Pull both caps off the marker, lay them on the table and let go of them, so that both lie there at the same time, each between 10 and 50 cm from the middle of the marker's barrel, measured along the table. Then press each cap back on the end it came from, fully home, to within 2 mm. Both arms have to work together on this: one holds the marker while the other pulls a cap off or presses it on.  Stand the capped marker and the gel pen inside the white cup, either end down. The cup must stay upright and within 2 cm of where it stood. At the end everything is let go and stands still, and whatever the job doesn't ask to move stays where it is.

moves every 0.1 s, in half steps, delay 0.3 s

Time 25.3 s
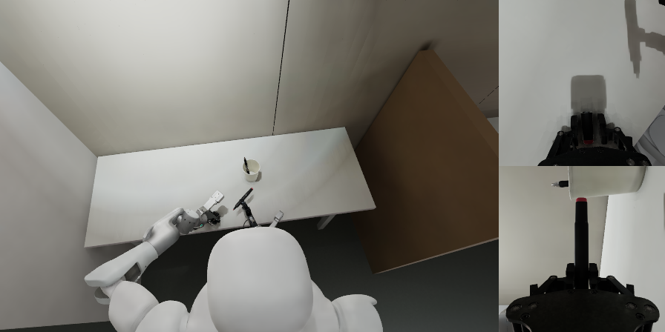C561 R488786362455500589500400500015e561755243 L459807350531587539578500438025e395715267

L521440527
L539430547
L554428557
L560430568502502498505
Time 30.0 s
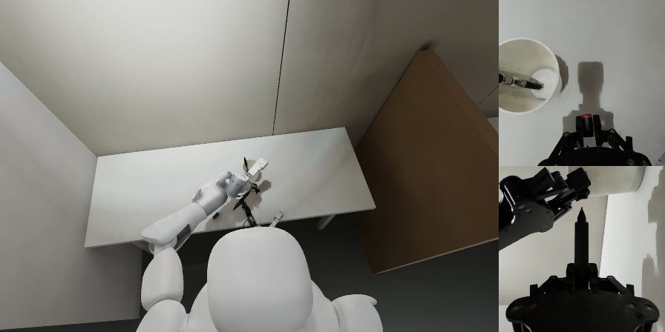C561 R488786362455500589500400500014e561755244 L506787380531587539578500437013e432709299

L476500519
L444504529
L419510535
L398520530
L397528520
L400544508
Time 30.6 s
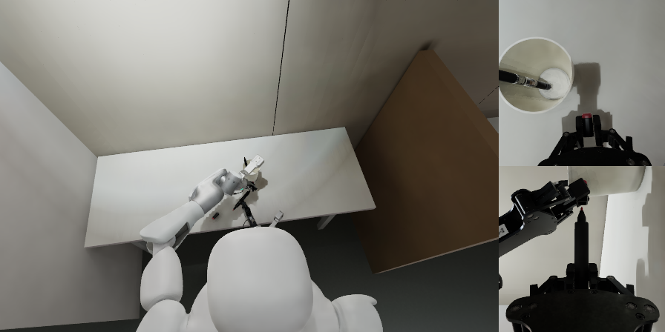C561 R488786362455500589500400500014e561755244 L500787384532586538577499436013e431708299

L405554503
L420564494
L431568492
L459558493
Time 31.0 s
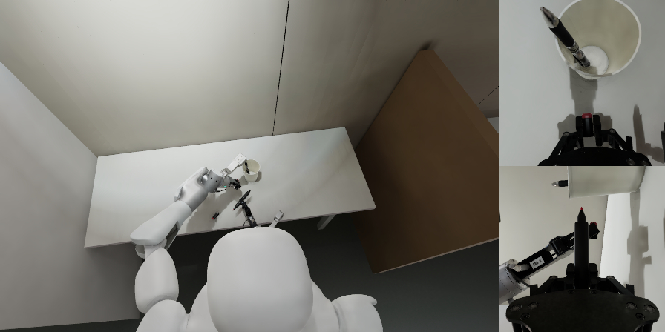C561 R488786362455500589500400500014e561755244 L481793388532586539577500437013e425707297

L474546495
L497528496
L498516496
L500508498500500500514
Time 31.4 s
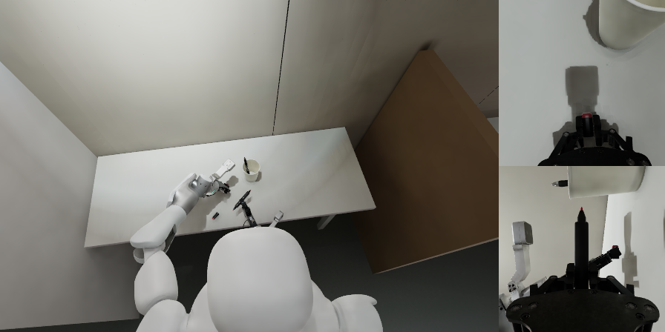C561 R488786362455500589500400500015e561755244 L469804388531586539578500437013e424710295

L500504498500500500513
L500504496498500500511
L500504496
hold
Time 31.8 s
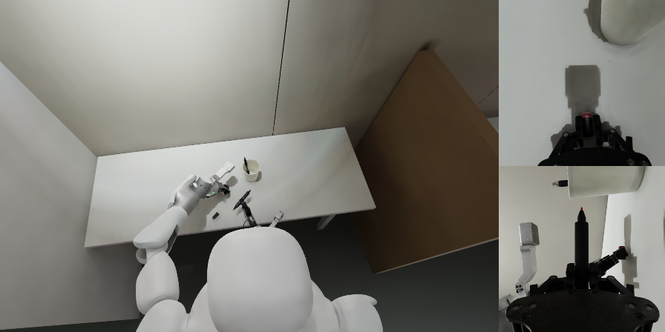C561 R488786362455500589500400500015e561755244 L469807388531586539578500437018e425711295

hold
hold
hold
hold
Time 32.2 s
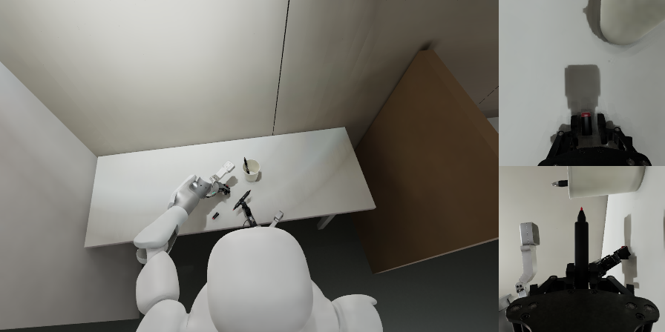C561 R488786362455500589500400500015e561755244 L469807387531587539578500437025e425711295

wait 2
L500488500500500500505
L500476500500500500505
L500466504
L499462508
L499474506
L499486506
L500496502
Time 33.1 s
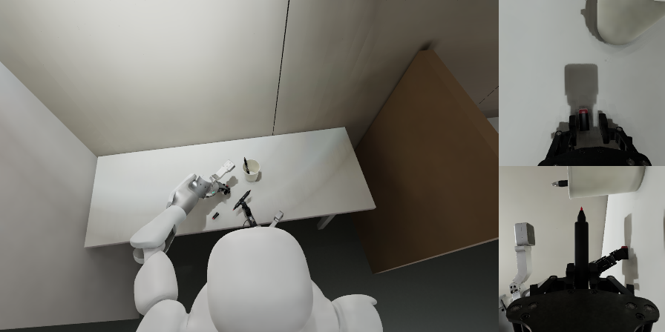C561 R488786362455500589500400500015e561755244 L469804386531587538578500437029e423710295

L500496502
L500496502
L498496504
L498496504
hold
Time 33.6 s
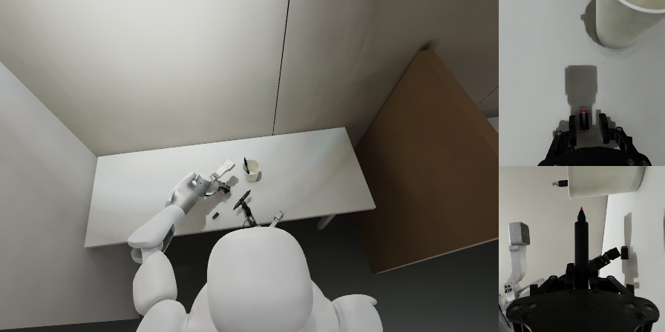C561 R488786362455500589500400500015e561755244 L469802387531587538578500437029e422709295

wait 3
L500510504
L499518506
L502530502500500500492
L502536498500500500492
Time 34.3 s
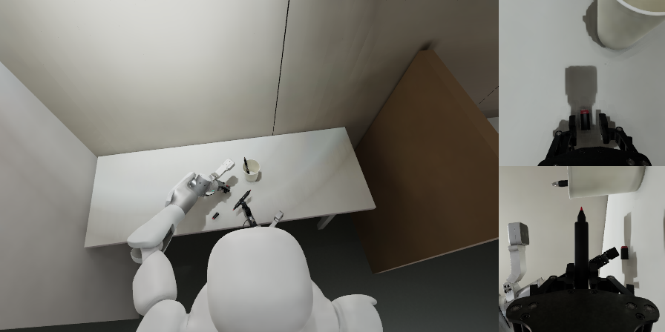C561 R488786362455500589500400500015e561755244 L469801387531587539578500437029e422709295

L502530496500500500494
L503518494
L502510496498502500478
L502506496498502502478
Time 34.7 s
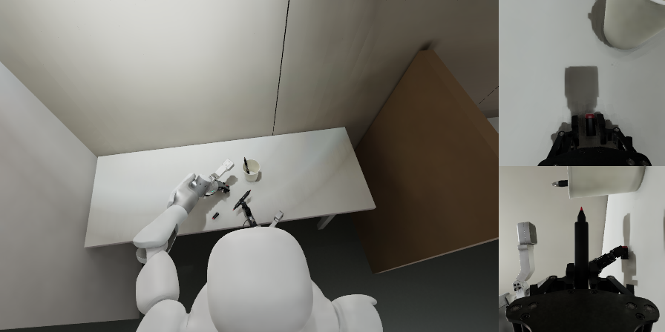C561 R488786362455500589500400500015e561755244 L469806389531586540578500438023e425711296

L502504498500500502488
L502504496500500502488
L502504496500502500488
L502502496
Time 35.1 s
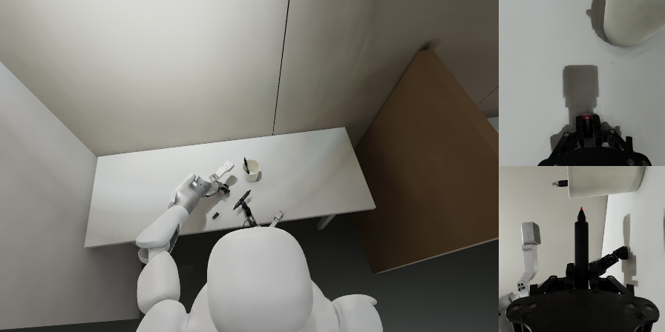C561 R488786362455500589500400500015e561755244 L469807389532586539578500438013e427712296

hold
hold
hold
hold
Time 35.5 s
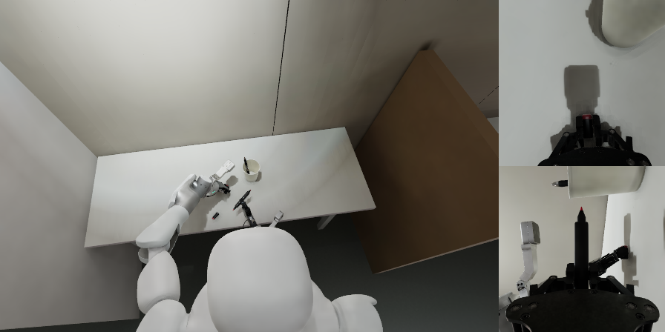C561 R488786362455500589500400500015e561755244 L469807388532586539578500437013e426711296

L504488498
L508474499
L534446502
L556422507
L586416506
L598424504
L611442495
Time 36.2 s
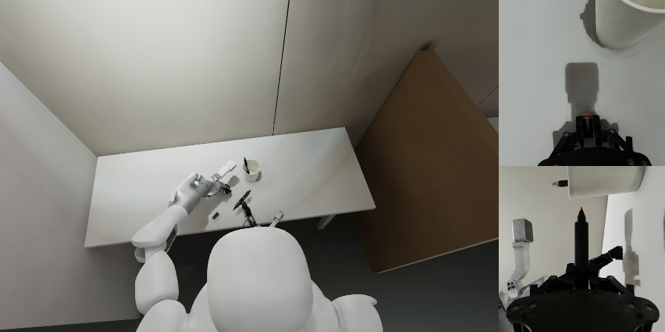C561 R488786362455500589500400500015e561755244 L473802387530587538578500438013e425709296

L614454488
L595468477
L580478469
L552490472
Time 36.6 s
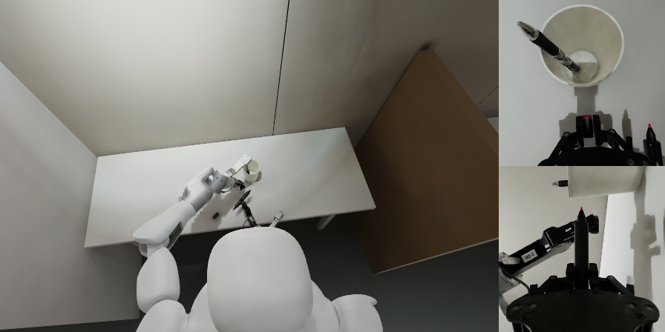C561 R488786362455500589500400500015e561755244 L490790386530587539578501438013e428707298

L537492478e505516495
L517494490
L510494499
L504494502
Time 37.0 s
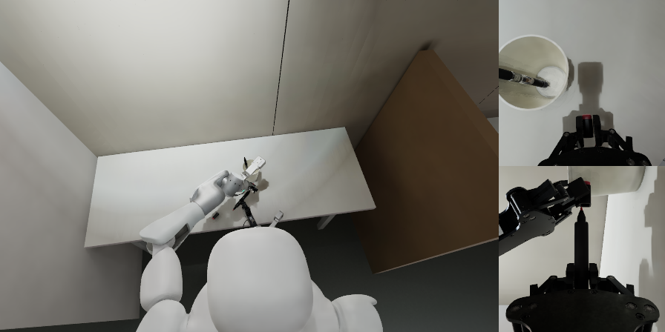C561 R488786362455500589500400500015e561755244 L503787381531587539578501437013e431709299

L504494502
L504494502
L504494502
L502496502
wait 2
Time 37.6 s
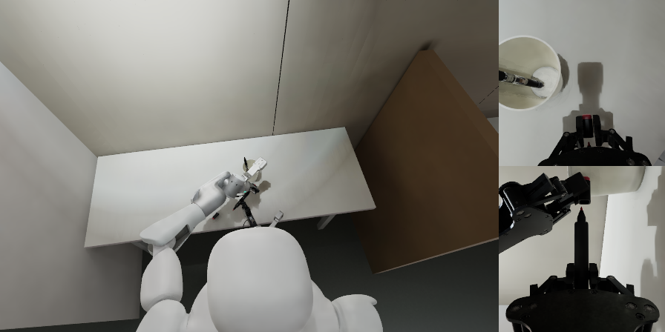C561 R488786362455500589500400500015e561755244 L505786380531587539578500437013e431710298

L500498500
L500496498
L495496493
L487498488
L482500484
L480504479
L483502478
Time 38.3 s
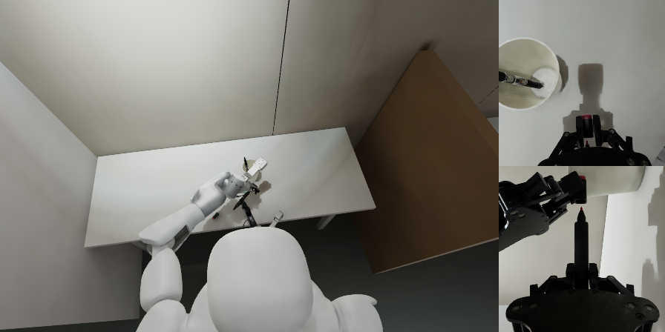C561 R487786362455500589500400500015e561755244 L505785379532586539578500437013e430710298

L485502478e473492493
L490502485e482488498
L490502487
R506502503 L490502483
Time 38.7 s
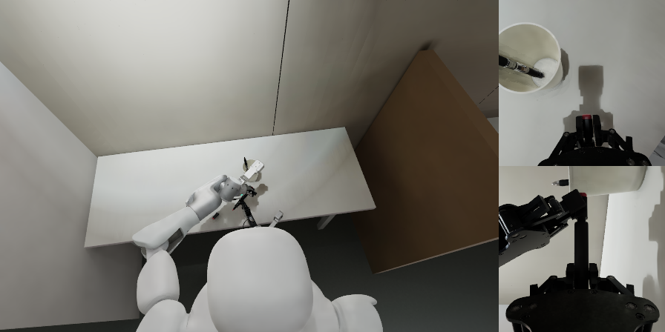C561 R487786362455499589500400499015e561755244 L501785376532586539578500437013e425710296

R508502503 L492504485
R511504505 L497506488
R511506505 L499506490
R511506505 L502506496
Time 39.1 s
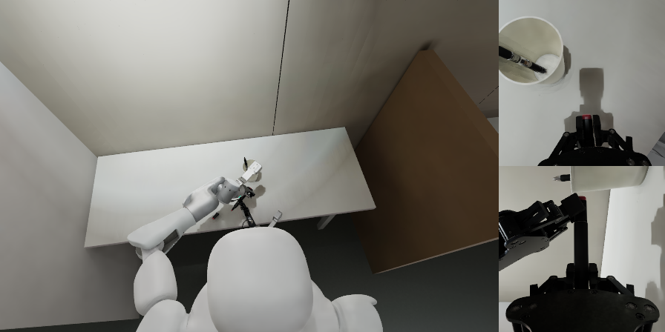C561 R486785361454499589501400499015e561755244 L499785375532586540578501437013e422709295

R511506505 L506506501
R511506505 L508506503
R510504503 L507506507
R504502500 L503504504
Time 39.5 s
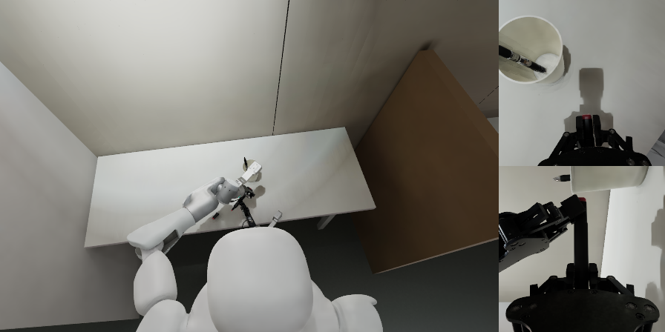C561 R486785361454499589501400499015e561755243 L500785375532586540578500437013e422709295

hold
hold
hold
hold
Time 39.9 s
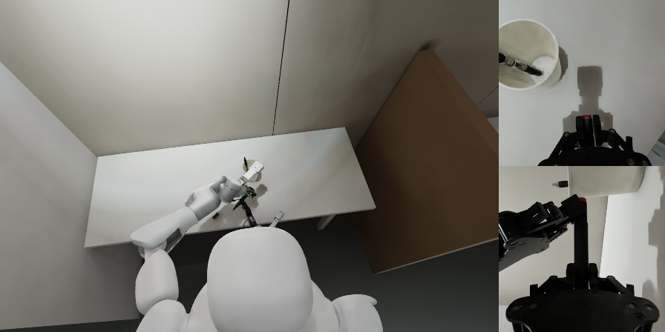C561 R488786362455500589500400500015e561755244 L501785375532586539578500437013e424709296

L498500502500500500518
L498500502500500500518
L498500502500500500516
hold
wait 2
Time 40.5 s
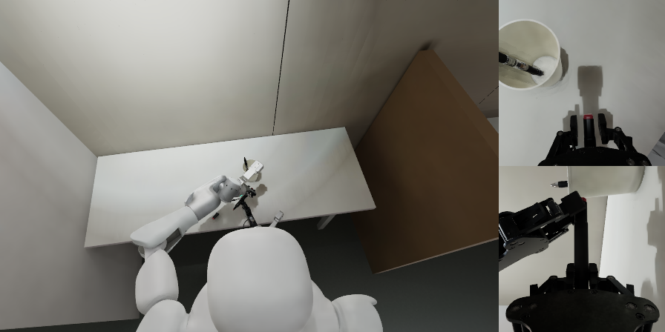C561 R488786362455500590500400500015e561755244 L501785375532586539578500437028e424709296

hold
L498488500
L496474500
L471462505
L449458508
L416476508
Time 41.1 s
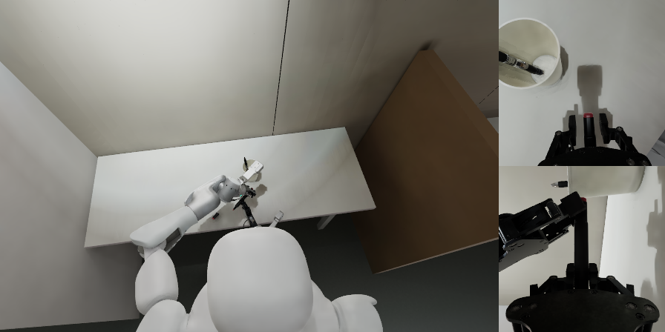C561 R488786362455500590500400500015e561755243 L500784375532587538578500437030e423708296

L403494504
L402518480
L413530457
L428544429
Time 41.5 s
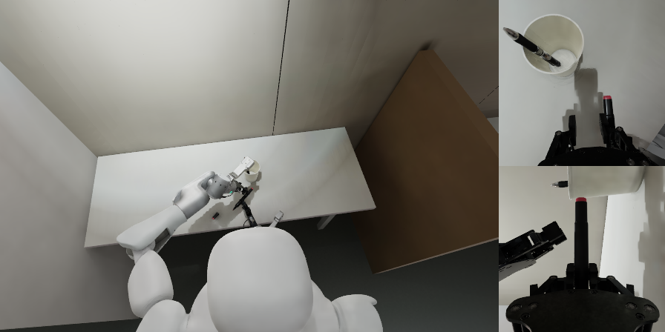C561 R488786362455500590500400500015e561755243 L489779376532586539577499437030e415704293

L434554415
L440558412
L440556414
L452556430
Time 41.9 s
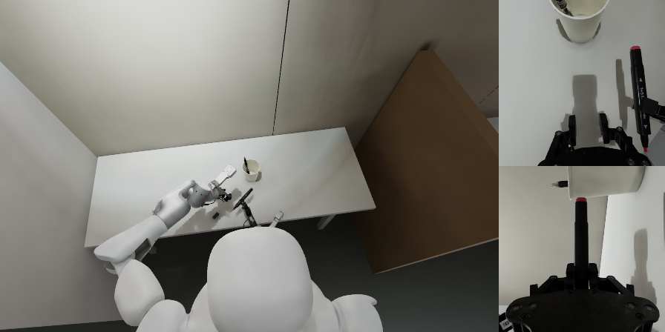C561 R488786362455500589500400500015e561755243 L471784368532586540578500437030e402703283

L465558443
L484546468
L494534483
L500516496
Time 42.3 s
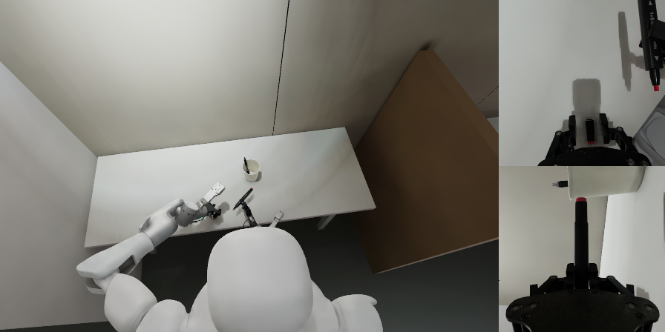C561 R488786362455500589500400500015e561755243 L460795354532586540578500437030e393705272

L504508497
L504502498
L502502498
hold
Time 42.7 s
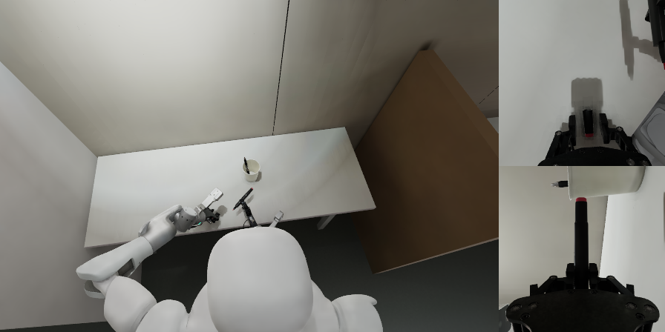C561 R488786362455500589500400500015e561755243 L458801351532586539578500437030e393706270

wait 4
L502512498500498500500
L502522498
L500530498500498500491
L498532500500500502491
L498524498500500502494
L500514498
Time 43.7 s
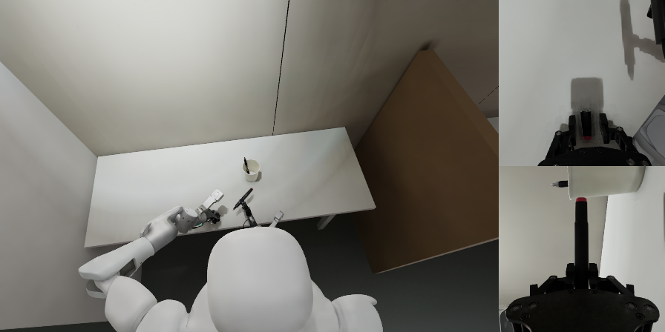C561 R488786362455500589500400500015e561755243 L459803351532586539578500438029e394707271

L500506500500500500478
L500502500500500500478
L500500500500500500487
L500500500500500500487
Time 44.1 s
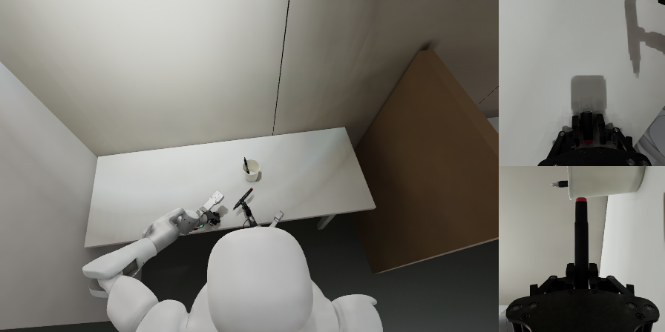C561 R488786362455500589500400500015e561755243 L459808350531586539578500438018e395709271

L500500500500500500487
hold
L502488500
L504476498
L517450494
L527428491
L546418487
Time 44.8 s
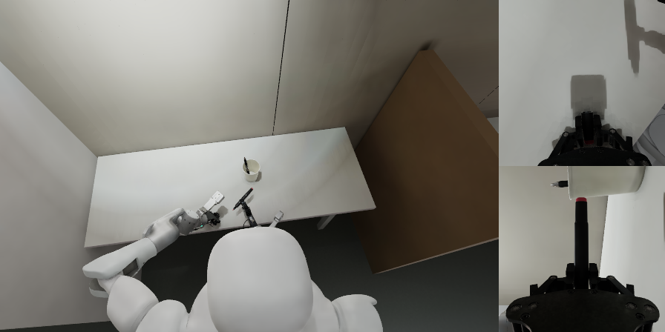C561 R488786362455500589500400500015e561755243 L459807350531587539578500438014e394709271

L554418484
L558436483
L554452486
L542472489
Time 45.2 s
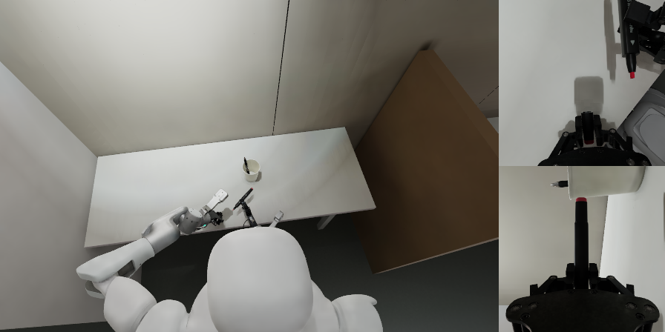C561 R488786362455500589500400500015e561755243 L465795347531587539579500438014e393706270

L529484493
L512494497
L506498499
hold
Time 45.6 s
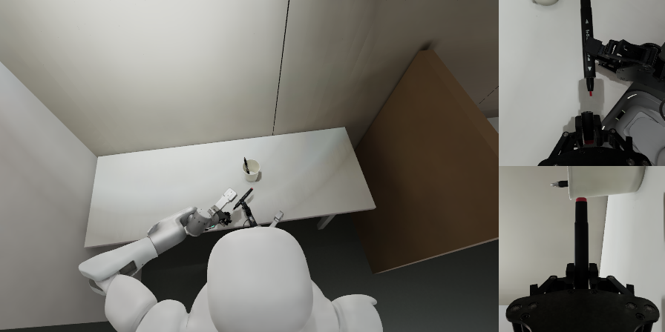C561 R488786362455500589500400500015e561755243 L474787344531587539578500438014e394706272

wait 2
L504498502500502500490
L505498505
L507498511
L508498515500502500490
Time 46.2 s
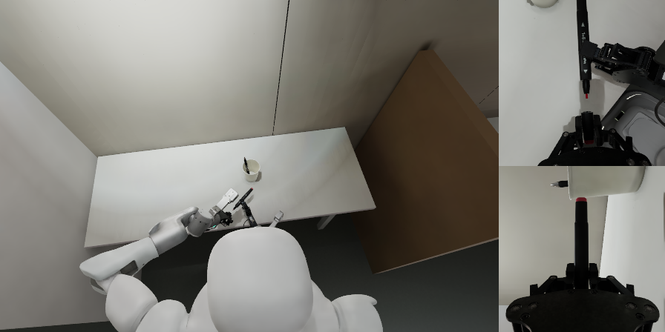C561 R488786362455500589500400500015e561755243 L476787344531587539578500438014e394706272

L514498520
L515498524
L519496524
L519496523
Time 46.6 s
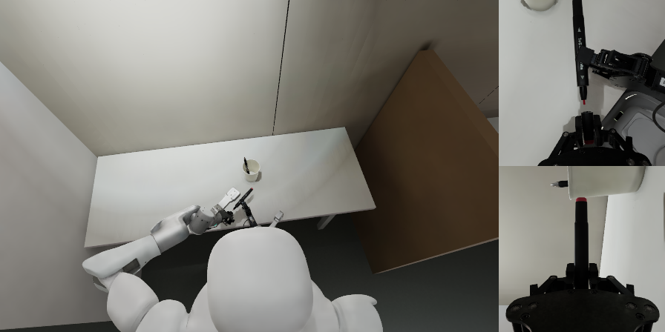C561 R488786362455500590500400500015e561755243 L477787345532587538577500436014e396707274

L517498522
L517498522
L512498514
L510496513
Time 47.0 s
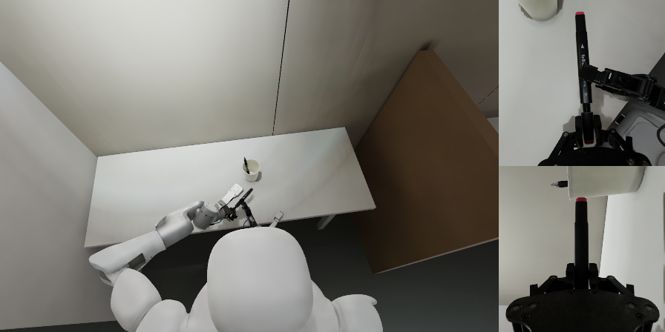C561 R488786362455500590500400500015e561755243 L480787350532587538577500436014e399708278

R496498498 L510496515
R494498497 L510494515
R490496497 L506494513
R489496495 L503492510
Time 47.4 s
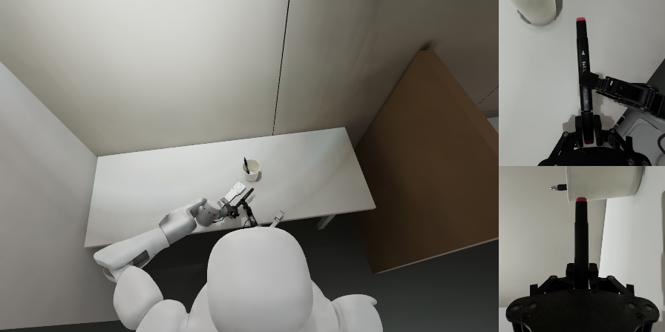C561 R489787363456500590500400500015e561755243 L483787352531587538577500436014e401708280

R489496495 L498492504
R489496495 L494492499
R490496497 L492494497
R496498500 L493494495
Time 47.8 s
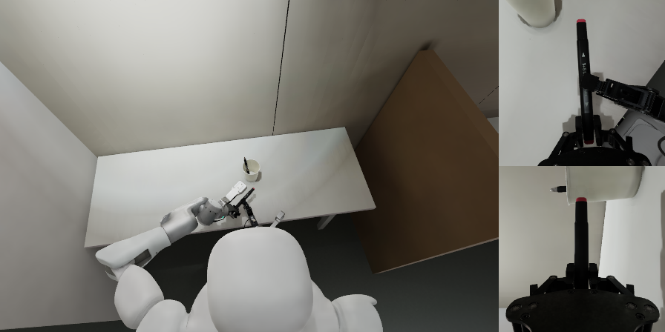C561 R489787363456500590499400500015e561755243 L483787352531587537577500436014e402708281

L496496498
hold
R504502502
hold
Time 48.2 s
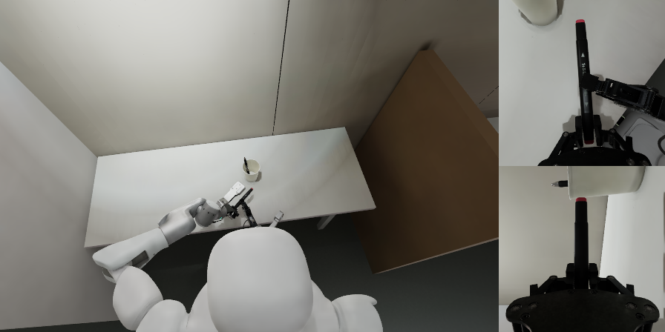C561 R488786362455500589500400500015e561755243 L482787351532587538577500436014e400708279

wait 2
R502502500500502500522
R502502500500502500522
R502502500500500500518
R502500500500500500505
hold
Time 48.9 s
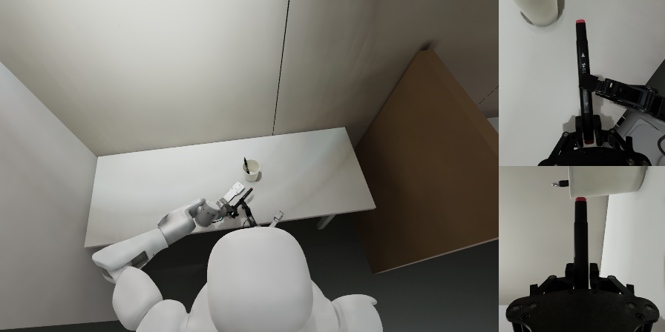C561 R487786362455500590500400500023e561755244 L482786351532587538577500436014e400708279

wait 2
R513500492
R522500483
R552502474 L498492500
R572500468e574496471 L498484502502502500490
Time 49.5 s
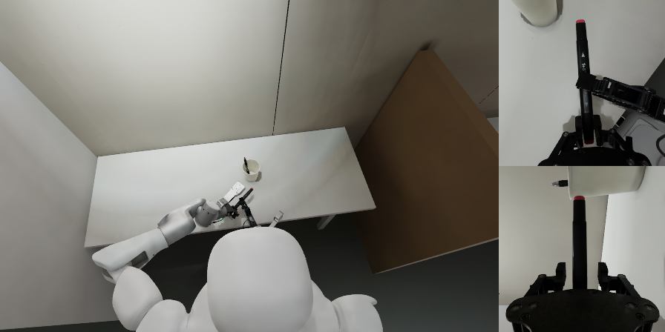C561 R488786362455499590500400500035e562755243 L482786351532587538577500436014e400708279

R595500481e587492476 L490476513511510507490
R598496490 L485474524521518513490
R604492503 L475482539532532520490
R610494507 L468488550539540527490
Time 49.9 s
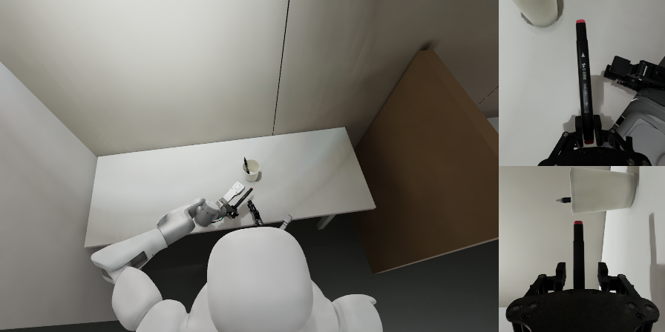C561 R499786358456500590501400500035e571755238 L481785352532586539576502435014e399707279

R604494509 L462488564545544532490
R598494508 L461486572548548532490
R570496504 L465476576550548534490
R548496504 L467466577550548534490
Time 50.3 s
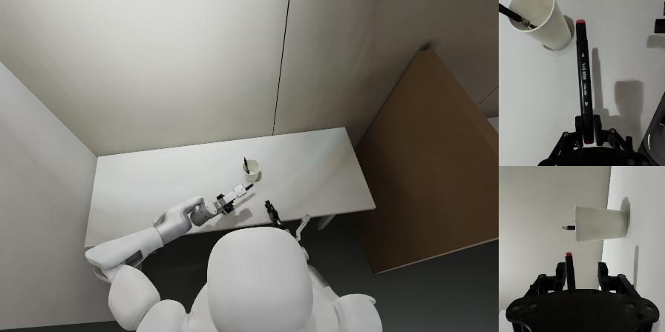C561 R520785358455499590501400500035e584752236 L477781361530579553556530423014e398701280

R518498500 L480452578548548536490
R506498499 L485446577546546540490
L501438573541544545490e519466526
L508436567538542551490e525462529
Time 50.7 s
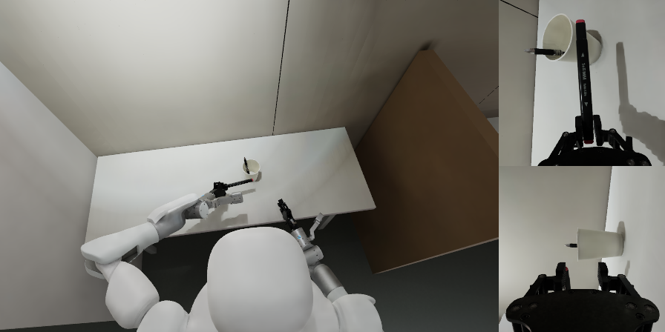C561 R533784360456500590500400500035e592749235 L471774377535564568516568428014e398694282

L527432560538542553490
L534434554535540557490
L547436544535538559490
L554436539535538561490
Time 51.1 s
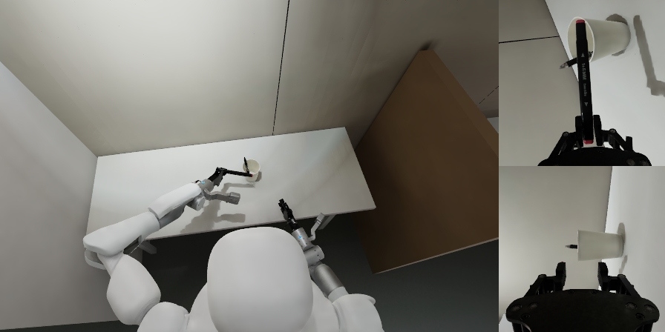C561 R533784360456500590500400500035e592749234 L471763390538555574470583453014e402686288

L561444530535540561490
L565448526535540561490
L571460515535538561490
L575464509535540559490e558470521
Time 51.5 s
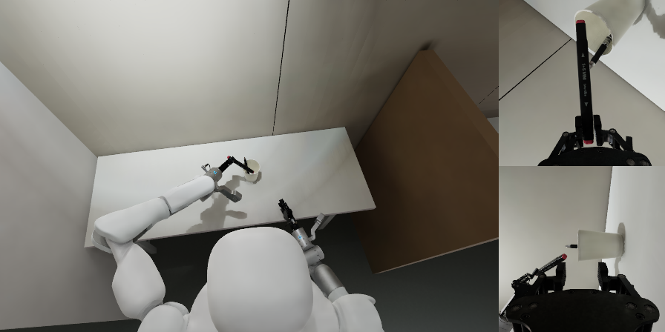C561 R533784360456500590500400500035e592749234 L481751399536552577428568488014e412675295

L577476499535540559490e554480517
L575484495533538558490
L570494488530534552490
L558500489527530546490e539496511
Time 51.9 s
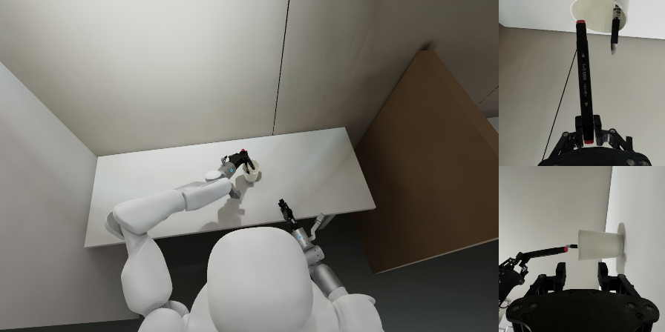C561 R533784360456500590500400500035e592749234 L495743401537548579408529525014e425666300

L537504490518520532490e513514508
L525506491510512517490
L515504496505506509490
L504504498
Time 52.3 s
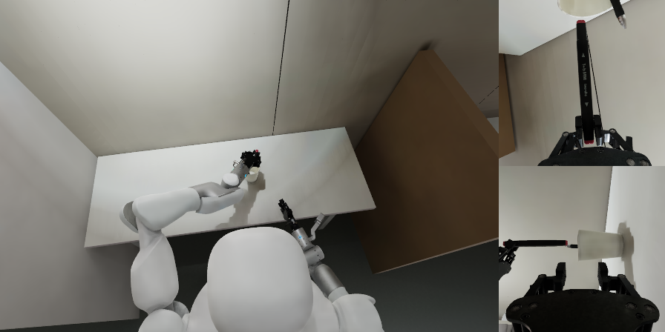C561 R533784360456500590500400500035e592749234 L507742400539545580413489548014e435663303

Le494506501
Le494506499
hold
hold
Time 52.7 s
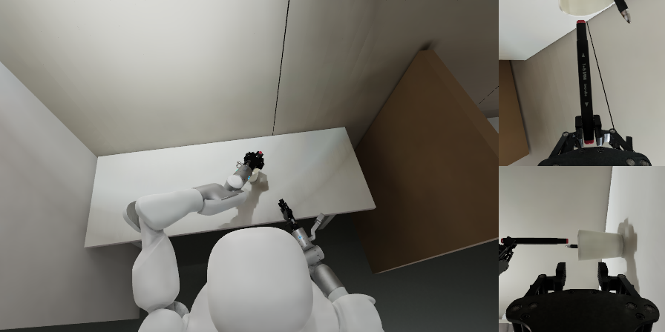C561 R533784360456500590500400500035e592749234 L510742399539545580416482551014e436665303

hold
L502516500
L502532500
L498572500e491570509
L496598502e491596509
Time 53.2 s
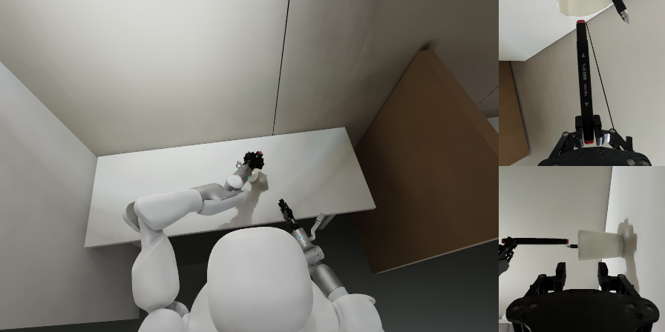C561 R533784360456500590500400500035e592749234 L510742399539545580416482551014e435667304

L490616501
L492610503
L496588503
L496570502e499570492
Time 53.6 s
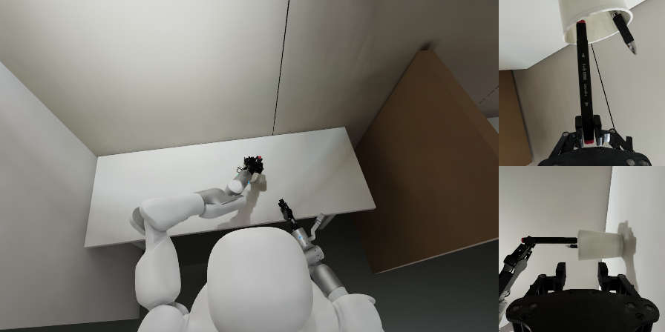C561 R533784360456500590500400500035e592749234 L509756400539544581416482551014e435678305

L498538502e489554491
L494526499
L498510500500500498515
L500504500500500500515
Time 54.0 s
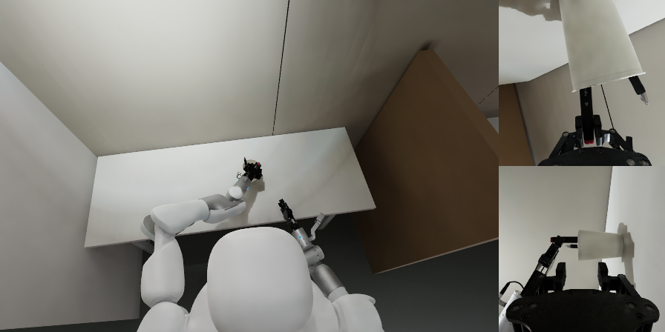C561 R533784360456500590500400500035e592749234 L509771401539544580416481551014e437691305

L500502498498500500513
hold
hold
hold
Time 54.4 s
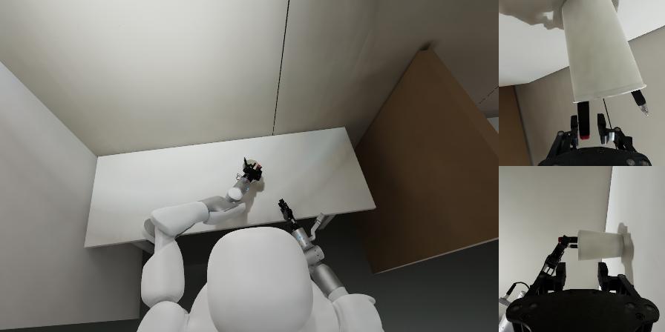C561 R533784360456500590500400500035e592749234 L508774401539545580416482551026e436694304

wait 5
L495492489
L490486481
L479466461502500500519
L471452442502500500519
L468444434500500500516
